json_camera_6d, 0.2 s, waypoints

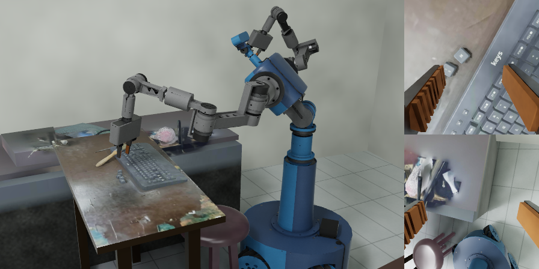R 289 -467 2666, -43 78 45, 78 8 62, 68. L -322 75 1836, -17 87 45, 56 -29 77, 42. Base. Camera 784, 0 -94 -34
{"right": {"position": [0.289, -0.467, 2.666], "rotation": [-0.445, -0.621, 0.646, 0.783, 0.080, 0.616], "gripper": 0.068}, "left": {"position": [-0.322, 0.075, 1.836], "rotation": [-0.809, -0.390, 0.440, 0.562, -0.290, 0.775], "gripper": 0.042}, "base": [0.000, 0.000, 0.000]}

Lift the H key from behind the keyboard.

{"right": {"position": [0.289, -0.467, 2.666], "rotation": [-0.444, -0.621, 0.646, 0.783, 0.082, 0.616], "gripper": 0.068}, "left": {"position": [-0.328, 0.086, 1.837], "rotation": [-0.805, -0.391, 0.446, 0.568, -0.287, 0.772], "gripper": 0.028}, "base": [0.000, 0.000, 0.000]}
